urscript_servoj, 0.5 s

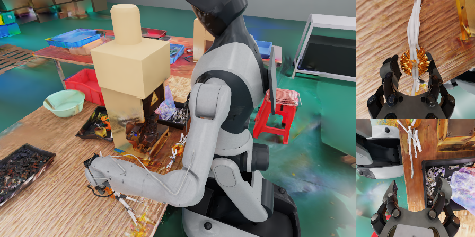R joints -142 -12 110 -131 -57 -39 27, 195 -223 146, 5 52 -85, 100 -8 1, 99. L joints 86 -37 -86 -90 33 -30 -58, 384 405 114, 32 -30 -90, -51 -86 11, 71. Camera -109 819 951, 28 -73 -63, -93 -37 1
servoj([-2.4748, -0.2101, 1.9256, -2.2820, -0.9932, -0.6863, 0.4676]) # right
rq_move(46) # right
servoj([1.5081, -0.6441, -1.5057, -1.5682, 0.5828, -0.5268, -1.0107]) # left
rq_move(104) # left

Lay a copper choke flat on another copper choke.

rq_move(47) # right
servoj([1.4960, -0.6871, -1.4665, -1.5298, 0.6429, -0.5349, -0.9647]) # left
rq_move(191) # left
